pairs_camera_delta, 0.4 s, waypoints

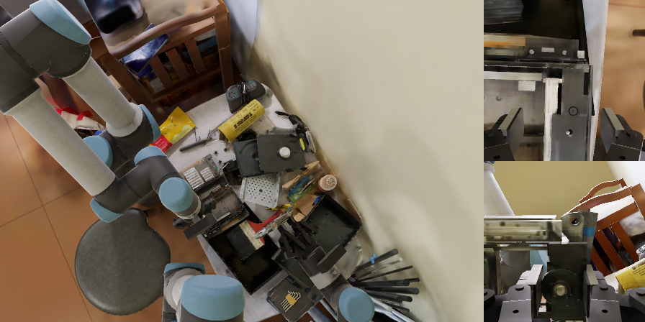R 117 168 1057, -60 -78 15, 69 -42 59, 28. L -131 176 1190, 10 34 93, -84 54 -11, 55. Camera 1318, 0 -19 -98

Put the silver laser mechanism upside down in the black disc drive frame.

R: grip=-28 | L: position x=+60 y=-12 z=-69 rotation rx=-29.1 ry=+6.0 rz=-10.5 grip=+1
